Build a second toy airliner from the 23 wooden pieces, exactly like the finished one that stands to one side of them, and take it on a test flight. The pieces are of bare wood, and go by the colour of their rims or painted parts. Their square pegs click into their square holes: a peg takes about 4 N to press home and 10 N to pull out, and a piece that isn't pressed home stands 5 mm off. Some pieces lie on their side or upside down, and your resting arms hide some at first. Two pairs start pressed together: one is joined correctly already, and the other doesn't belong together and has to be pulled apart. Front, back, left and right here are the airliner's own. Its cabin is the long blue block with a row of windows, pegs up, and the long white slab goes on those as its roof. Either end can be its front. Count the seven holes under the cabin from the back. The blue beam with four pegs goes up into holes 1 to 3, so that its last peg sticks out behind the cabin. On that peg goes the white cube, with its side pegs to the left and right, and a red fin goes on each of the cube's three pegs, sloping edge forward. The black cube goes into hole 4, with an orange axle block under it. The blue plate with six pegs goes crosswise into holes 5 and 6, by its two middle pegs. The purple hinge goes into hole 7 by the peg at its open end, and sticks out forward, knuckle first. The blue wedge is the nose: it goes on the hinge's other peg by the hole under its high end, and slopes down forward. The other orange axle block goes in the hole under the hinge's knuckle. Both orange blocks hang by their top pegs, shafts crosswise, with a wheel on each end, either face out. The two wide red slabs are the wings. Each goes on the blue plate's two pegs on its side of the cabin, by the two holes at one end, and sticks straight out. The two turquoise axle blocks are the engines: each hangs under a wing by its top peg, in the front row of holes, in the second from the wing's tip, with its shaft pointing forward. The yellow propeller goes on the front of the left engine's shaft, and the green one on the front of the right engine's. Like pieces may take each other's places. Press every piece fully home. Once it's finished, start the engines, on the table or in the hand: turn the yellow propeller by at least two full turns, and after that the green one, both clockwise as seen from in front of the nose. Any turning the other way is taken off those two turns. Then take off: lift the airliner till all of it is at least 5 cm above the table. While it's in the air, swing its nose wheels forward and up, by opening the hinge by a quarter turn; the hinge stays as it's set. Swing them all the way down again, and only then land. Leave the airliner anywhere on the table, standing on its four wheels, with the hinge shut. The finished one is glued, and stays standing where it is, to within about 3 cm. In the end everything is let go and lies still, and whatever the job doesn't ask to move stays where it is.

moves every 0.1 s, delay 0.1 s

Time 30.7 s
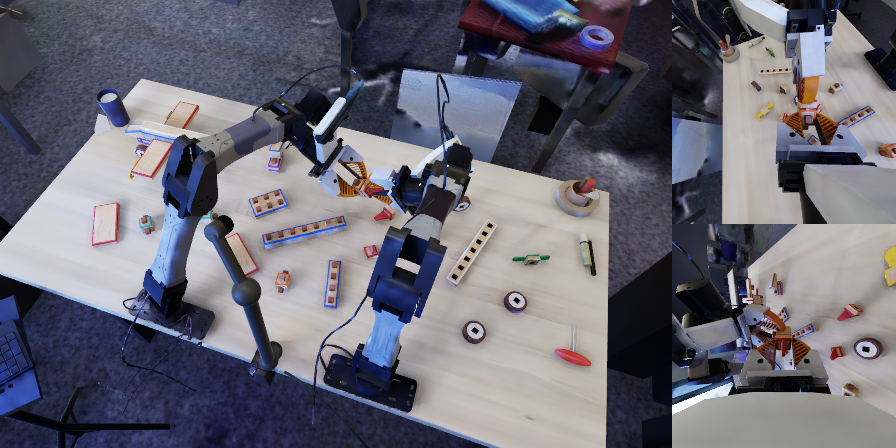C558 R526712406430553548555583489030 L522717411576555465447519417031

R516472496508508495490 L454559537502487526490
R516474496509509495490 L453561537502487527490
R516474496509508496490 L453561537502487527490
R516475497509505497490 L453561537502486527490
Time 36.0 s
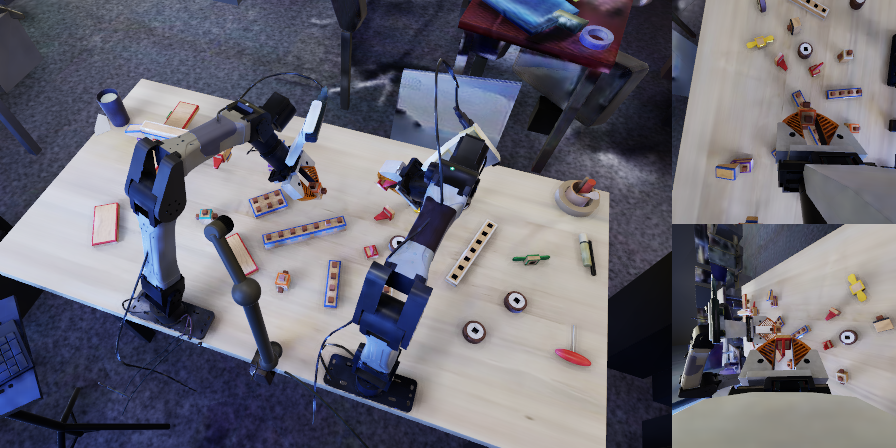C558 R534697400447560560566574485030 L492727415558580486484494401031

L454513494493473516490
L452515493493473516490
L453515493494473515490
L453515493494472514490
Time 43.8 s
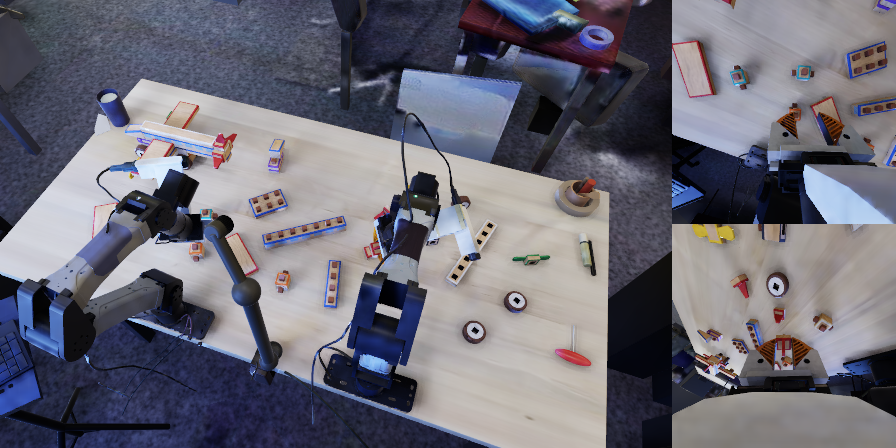C558 R531734377475594525523531408030 L420741393499592539600497509050

R515516463483525490490
R514509471487519491490
R515507473489518491490
R514506475490517490490
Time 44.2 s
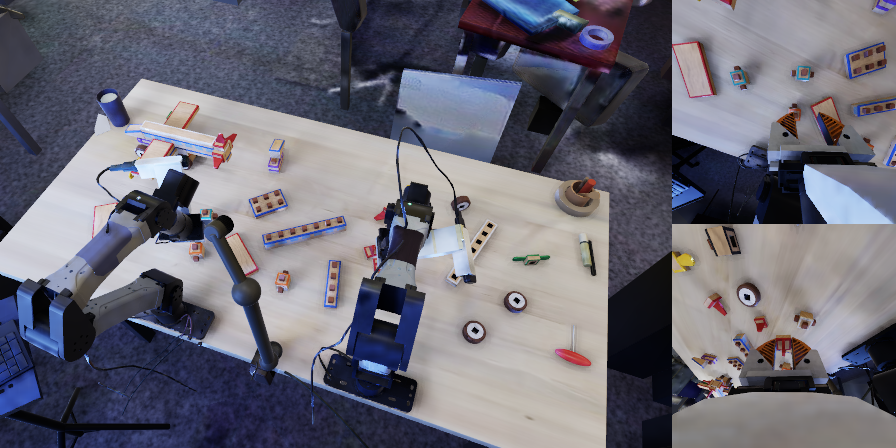C558 R533740370483597516505517402030 L420740393499592539600497509050

R513507473490516490490
R512504478492512492490
R512504482493510492490
R511505485494507493490
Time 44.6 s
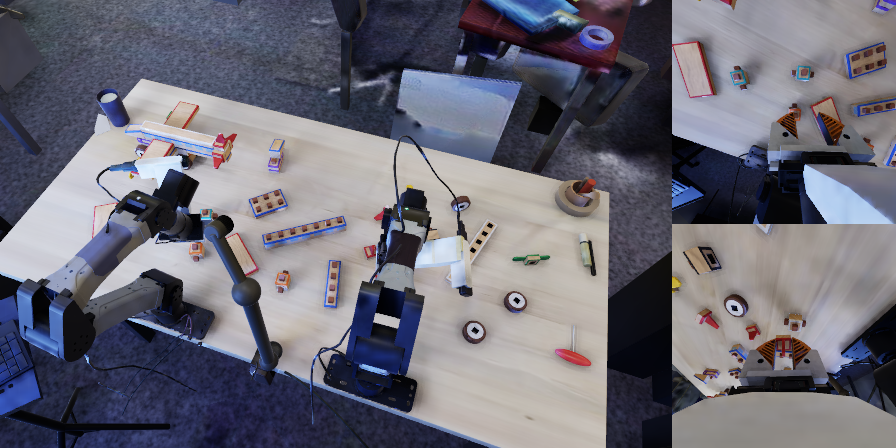C558 R534742366488599511494511401030 L420740393499592539600497509050

R511506485495506493490
R511506488496505493490
R511506489496505493490
R511506490497505493490
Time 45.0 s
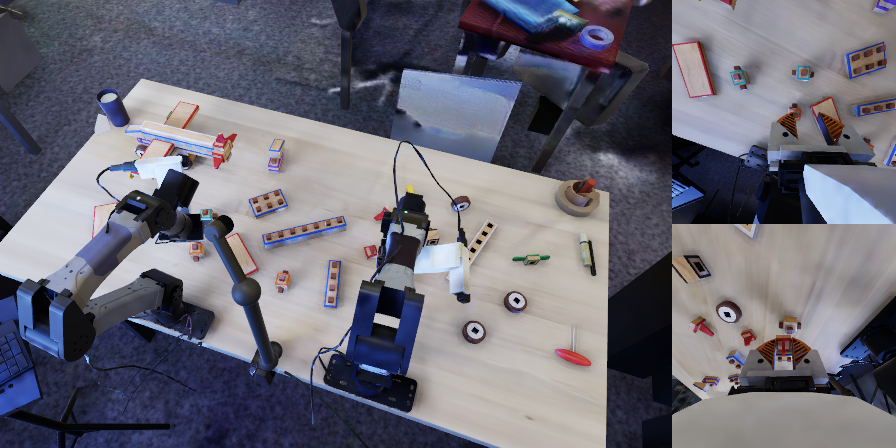C558 R534745364490599508489507401030 L420740393499592539600497509050

R510505491497504493490
R510502491497503493490
R510499493498502494490
R510498493498502494490
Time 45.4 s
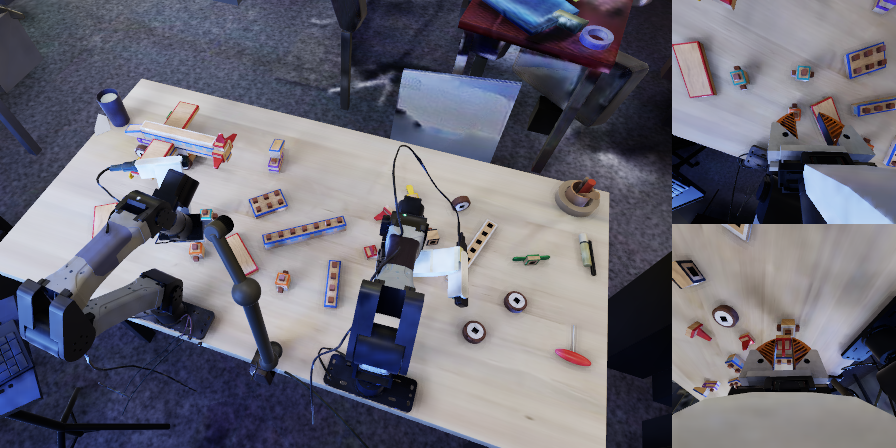C558 R534747363491599508487506401030 L420740393499592539600497509050

R510498492498502494490
R510498492497502494490
R508498492497502495490
R506498493498501496490
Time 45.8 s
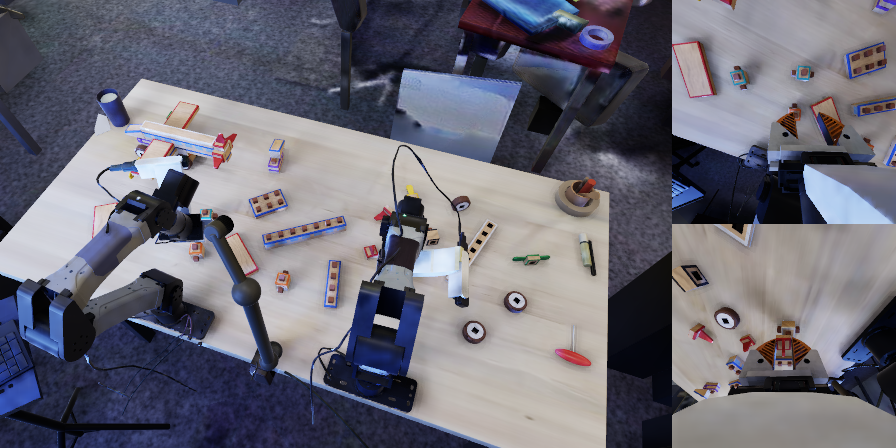C558 R535747363494600508486507401030 L420740393499592539600497509050

R503498495
R501498497
hold
hold
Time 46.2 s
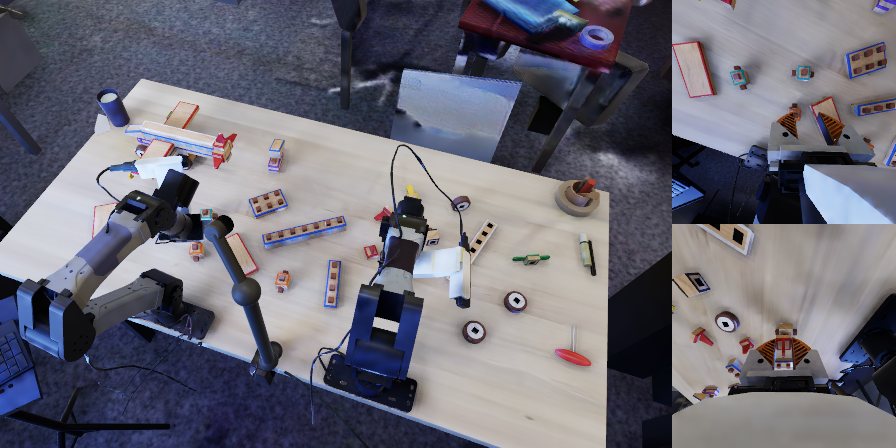C558 R537747361497600506486506401030 L420741393499592539600497509050

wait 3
R499503500499500501490
R499505499497500502490
R499508499496500502490
R498510498495500502490
R498509498495500502490
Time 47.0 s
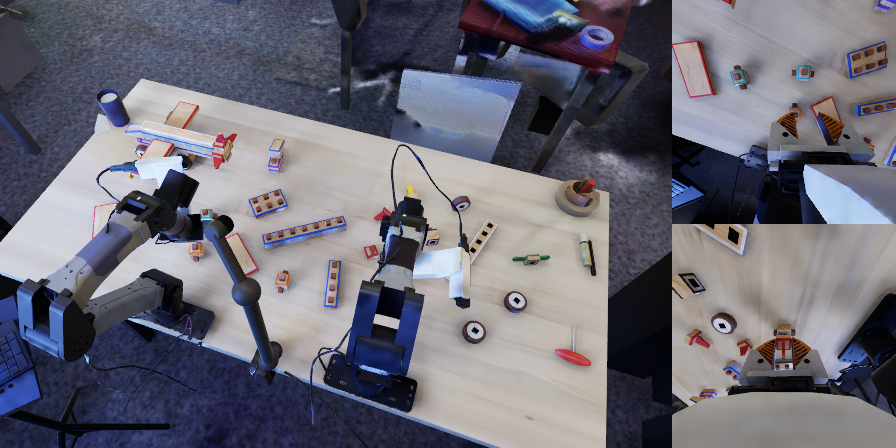C558 R537748360496600503485503401030 L420741392499592539600497509050

R499509498495500502490
R499510501498500501490
R500509503502500501490
R499510500501500501490
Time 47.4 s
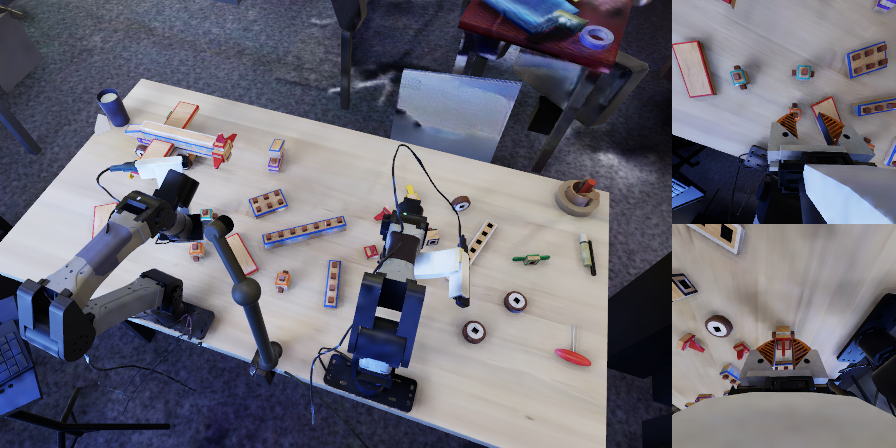C558 R537750360495600500485500401030 L420741392499592539600497509050

R499511497499500501490
R499510497
R499510495497500501490
R498512493496500501490
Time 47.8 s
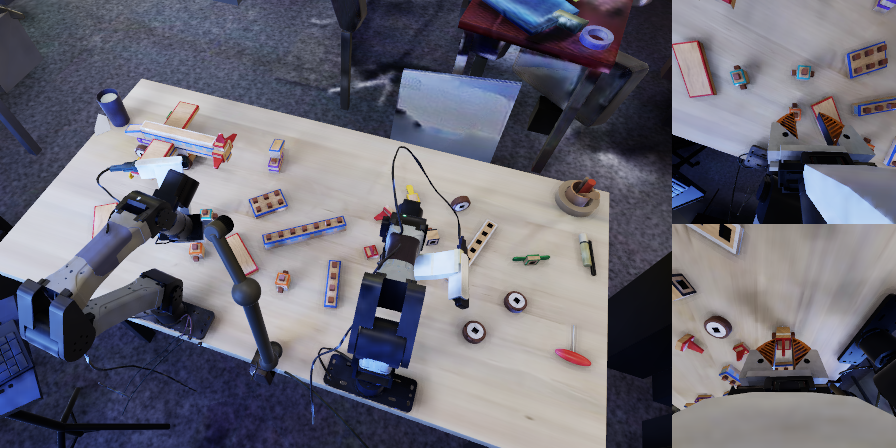C558 R537750360495600501485500401030 L420741392499592539600497509050

R498513492496500501490
R498515490495500502490
R500500500500500500490
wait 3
R501488503501499500490
R501476506502498499490
R497473510502490499490
R493474514503483499490
R489481513502477499490
R488485512501474499490
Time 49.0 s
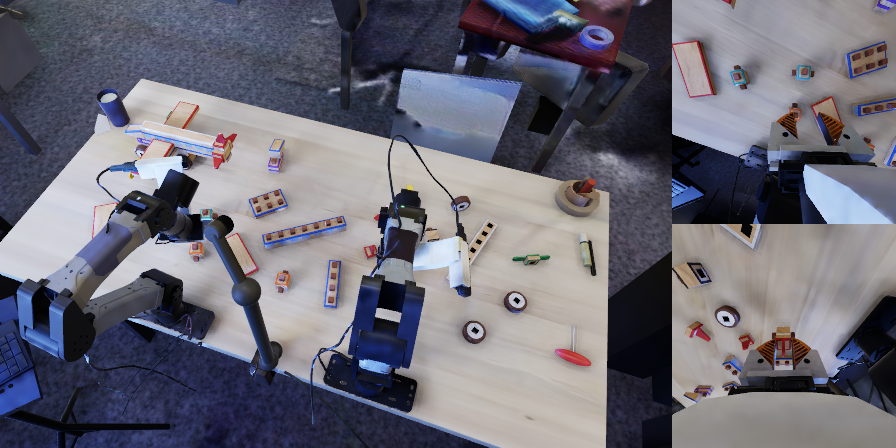C558 R535744363496600503494502400030 L420741392499592539600497509050

R488489513500473499490
R488491514500472499490
R487492514500471499490
R487491515501471499490
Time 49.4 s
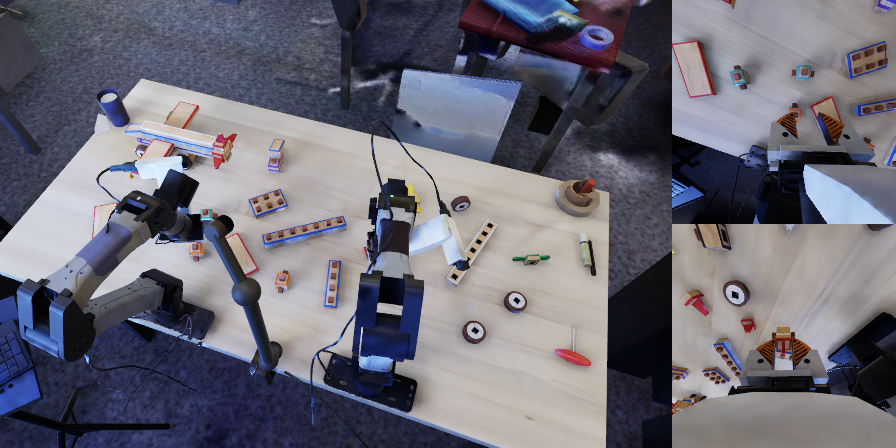C558 R530741366496600502520503402030 L420741392499592539600497509050

R487491515501471499490
R486492515501471499490
R486493514501471499490
R485494514501471499490
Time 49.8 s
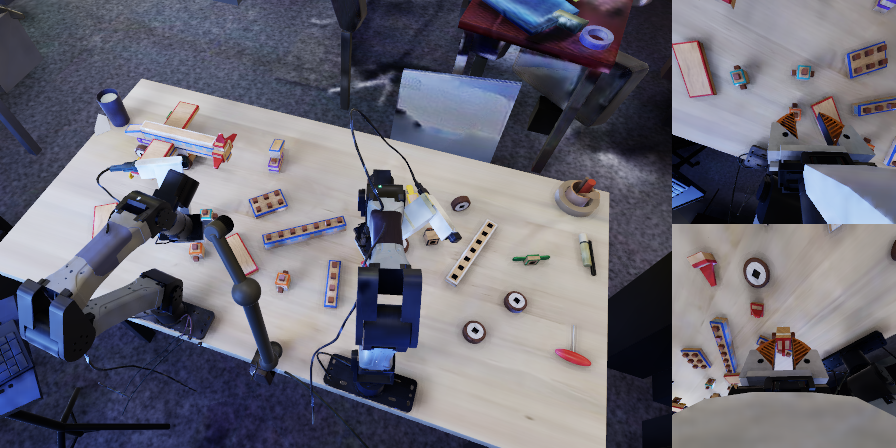C558 R526739370496600501547503412030 L420741392499592539600497509050

R485495514501471499490
R484495515501471499490
R484495514501471499490
R483495514502471500490
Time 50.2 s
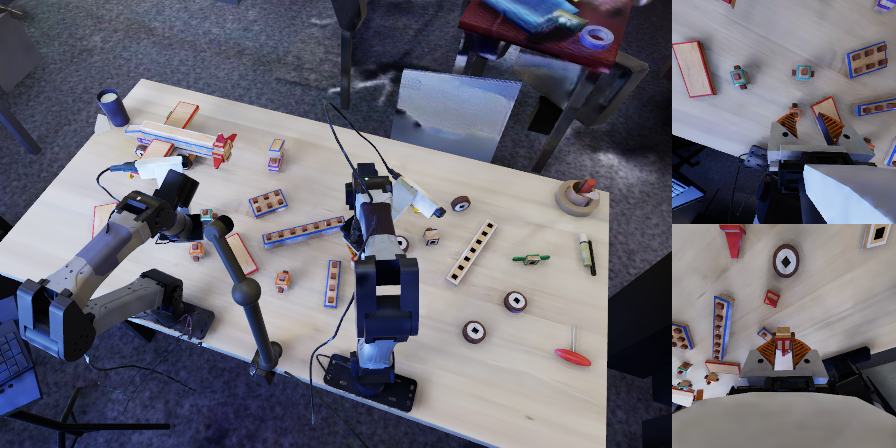C558 R520738373497600500569503428030 L420741392499592539600497509050

R483496513502471500490
R482497513501471500490
R481498514501471499490
R481499514501471499490
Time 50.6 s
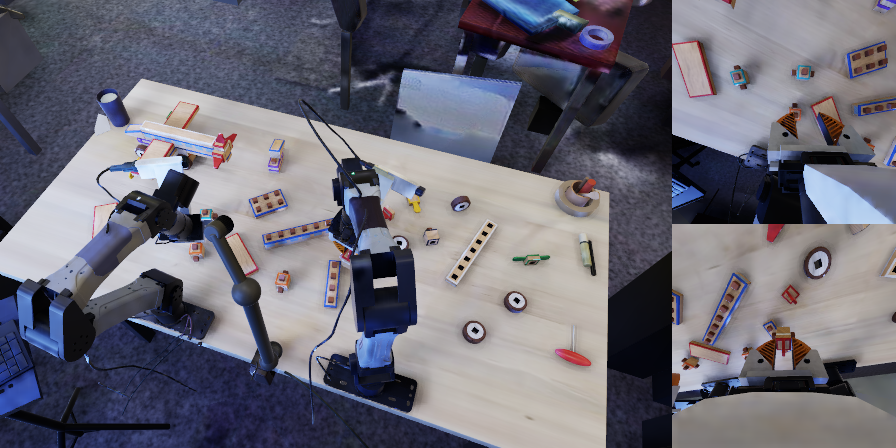C558 R515737375497600500587502450030 L420741392499592539600497509050

R481500513501471500490
R483500512501474500490
R487500510501479500490
R491503509502485500490
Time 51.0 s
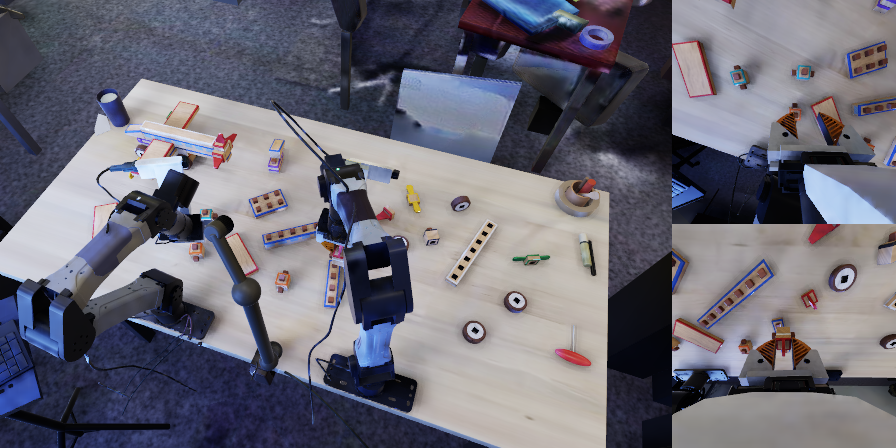C558 R509738377498600499597502474030 L420741392499592539600497509050

R494505508502490501490
R495507508502492501490
R495510508501493501490
R494513507501494501490
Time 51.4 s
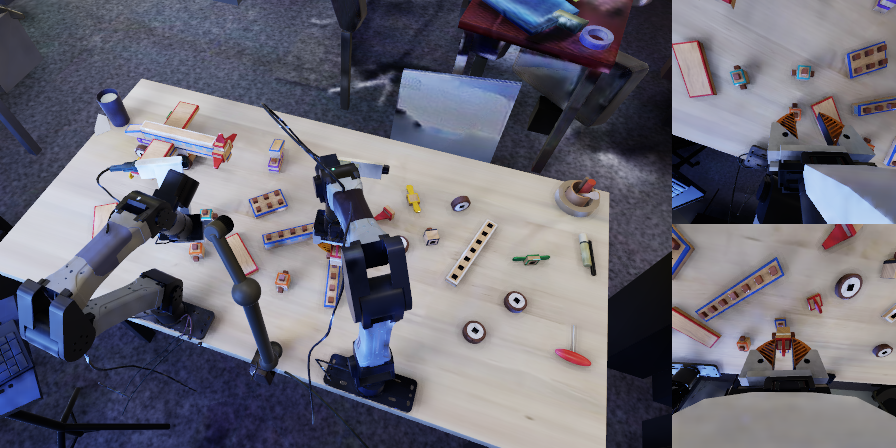C558 R508738378498600499599501484030 L420741392499592539600497509050

R494515505500494501490
R495512504500495501490
R496508505500496501490
R497506506
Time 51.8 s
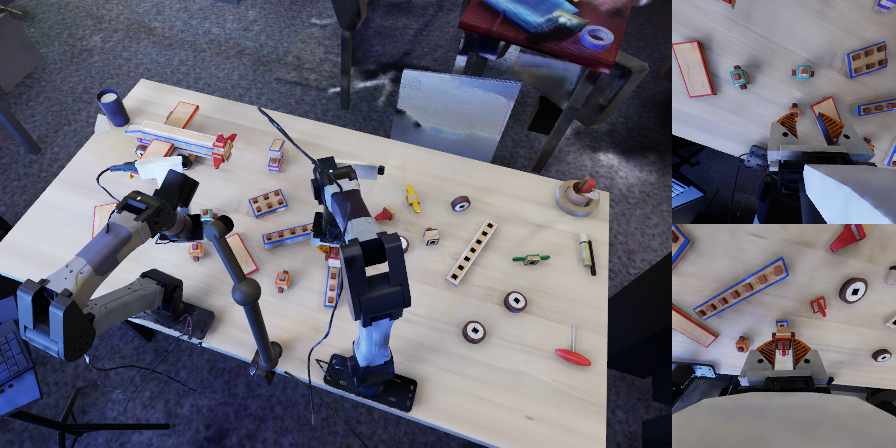C558 R507740378499600499599501488030 L420741392499592539600497509050

R497506505
R497505505
R497505505
R498504504
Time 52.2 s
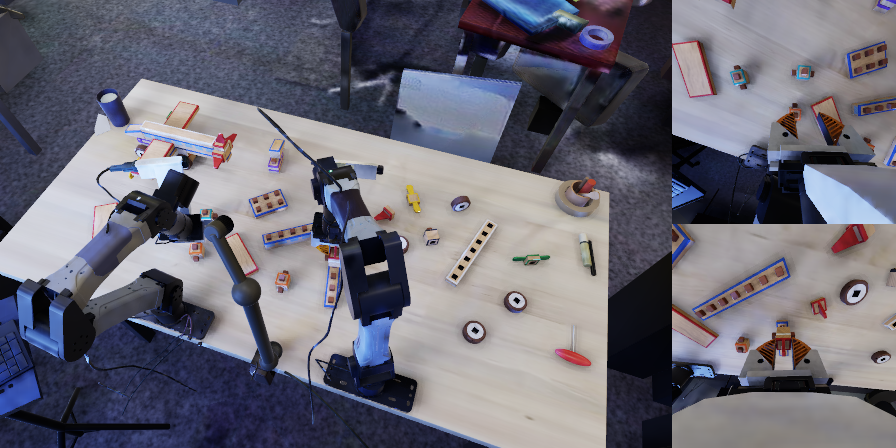C558 R507741378499600498599501489030 L420741392499592539600497509050

R498502503
R498501501
hold
hold
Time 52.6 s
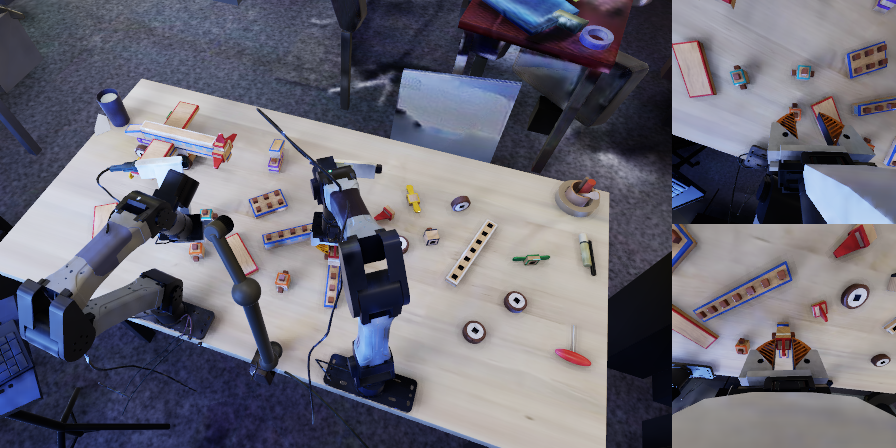C558 R507742379498600499600501490030 L420741392499592539600497509050

hold
hold
R499503497498501500490
R498505496496501500490
R499504496497501500490
